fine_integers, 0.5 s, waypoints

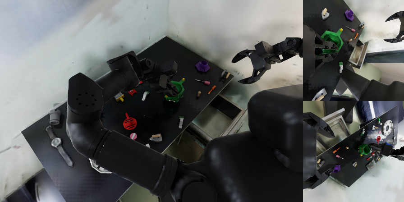R 414 -164 197, 29 51 -81, 95 -7 30, 94. L 419 107 111, -18 -65 -74, -90 41 -15, 7. Camera -29 326 767, 54 -12 -83, -21 -98 1
41405,-16446,19726,-19968,-20294,-8927,9440,41863,10682,11121,12995,-21603,6761,736

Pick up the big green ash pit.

41946,-8708,20091,-18342,-21908,-9277,9440,41648,8118,12621,10699,-23367,7007,0
